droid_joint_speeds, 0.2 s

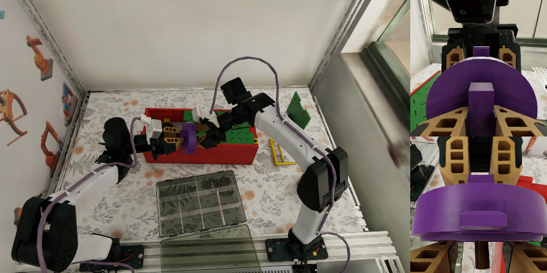R joints 29 105 98 -53 -55 -53, 305 19 248, -14 85 -50, 99 15 -3, 39. L joints -15 80 43 33 67 5, 298 69 259, 15 -99 -1, -99 -15 2, 18. Camera -102 16 879, 54 -3 -84, -5 -100 1

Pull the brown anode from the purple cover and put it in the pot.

[0.00, -0.01, 0.01, 0.00, -0.02, 0.00, 0.63, 0.00, 0.00, 0.00, 0.00, 0.00, 0.00, 1.00]
